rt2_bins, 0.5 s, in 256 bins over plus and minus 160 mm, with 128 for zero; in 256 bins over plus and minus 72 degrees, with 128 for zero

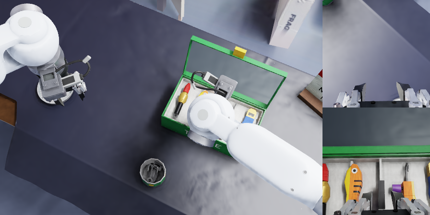R 573 -13 102, 45 -3 -89, -5 -100 0, 29. L 414 339 201, 1 0 -100, -64 77 -1, 49. Camera 170 -13 1026, 35 15 -92, 38 -92 0

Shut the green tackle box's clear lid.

0 162 126 209 127 117 128 114 128 128 128 128 128 128 113
